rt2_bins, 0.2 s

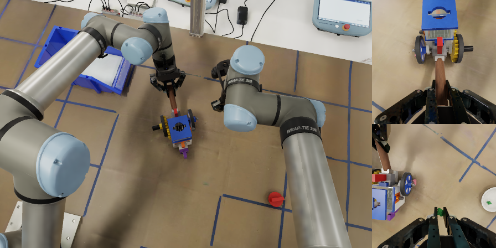R 593 -196 175, 0 0 -100, 54 -84 0, 15. L 642 22 99, -38 -20 -90, -42 91 -3, 23. Camera 256 -122 972, 30 7 -95, 22 -98 0

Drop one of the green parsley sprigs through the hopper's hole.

0 92 191 121 128 129 133 255 128 128 128 128 128 128 255
